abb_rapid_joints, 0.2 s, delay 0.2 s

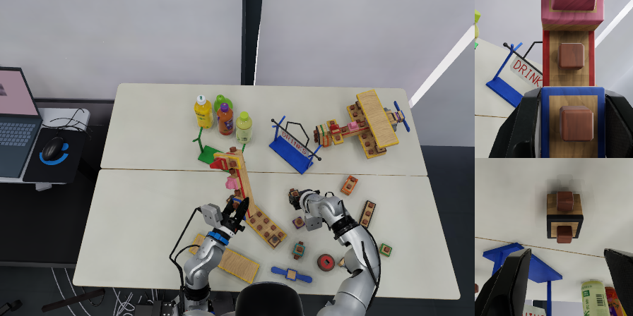R joints -73 -44 56 26 -89 -55 19, 386 -134 71, 47 15 -87, -30 95 1, 54. L joints -19 8 8 -42 -66 48 19, 320 53 234, 87 -49 5, -41 -68 60, 31. Camera 41 49 1048, 44 2 -90, 2 -100 -2
T_ROB_R: MoveAbsJ [-72.9,-44.1,56.1,25.8,-88.9,-55.2,19.4], vmax, fine, tool0;
T_ROB_R: g_MoveTo 53.9;
T_ROB_L: MoveAbsJ [-19.2,8.2,8.2,-42.2,-66.3,47.7,18.7], vmax, fine, tool0;
T_ROB_L: g_MoveTo 31.4;

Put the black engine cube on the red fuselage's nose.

T_ROB_R: MoveAbsJ [-72.6,-38.8,59.3,34.0,-94.7,-50.6,13.5], vmax, fine, tool0;
T_ROB_R: g_MoveTo 53.6;
T_ROB_L: MoveAbsJ [-19.2,8.2,8.2,-42.3,-66.4,47.7,18.8], vmax, fine, tool0;
T_ROB_L: g_MoveTo 16.7;
